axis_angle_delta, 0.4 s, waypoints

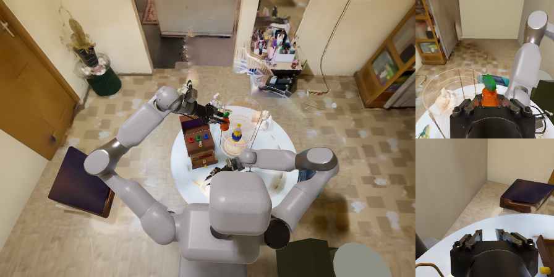R 276 66 125, -30 74 -60, 92 38 0, 26. L 471 -18 486, 6 -84 -55, -100 -7 0, 27. Camera -93 43 1331, 48 2 -88, 5 -100 0

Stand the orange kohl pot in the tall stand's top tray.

right position: 0.0 0.0 0.0; gripper: 2.6
left position: 7.1 -6.3 0.0; rotation: -0.85 0.08 -0.53 0.3; gripper: 0.0
